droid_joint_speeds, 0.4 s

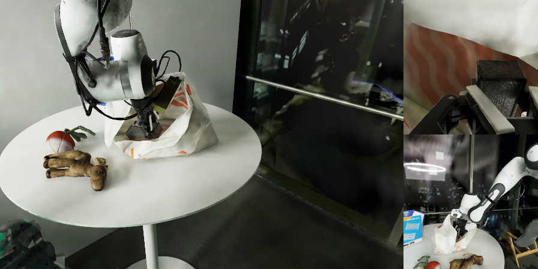R joints -38 21 44 -128 -35 161 -65, 617 85 73, 33 7 -94, -93 -12 -34, 47. Camera -59 -393 481, 82 35 -45, 41 -91 3

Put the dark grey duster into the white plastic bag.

[0.02, 0.03, -0.01, 0.04, -0.01, -0.08, -0.07, 0.92]
